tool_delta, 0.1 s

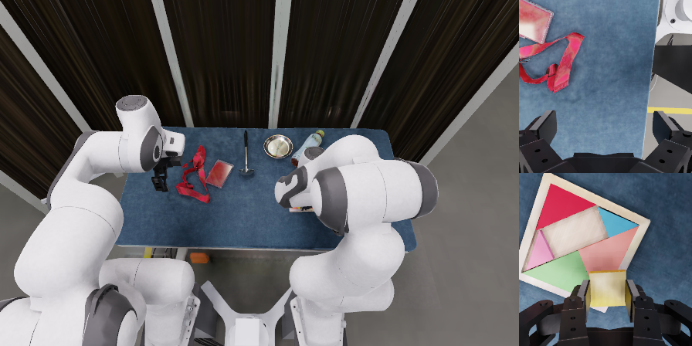R 177 1071 534, -1 100 -1, 45 -1 -89, 31. L -287 830 501, 0 100 -1, 2 -1 -100, 85. Camera 1127, 1 85 53, 100 -1 0

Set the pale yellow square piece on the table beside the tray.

R480512496501501509469
